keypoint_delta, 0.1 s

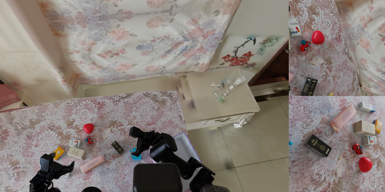R -49 1198 318, -62 79 4, 20 11 97, 107. L -397 1108 231, 30 58 76, 93 0 -37, 107. Camera 1359, 1 88 47, 100 -1 0

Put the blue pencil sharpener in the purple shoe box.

R477519490546527484515513490
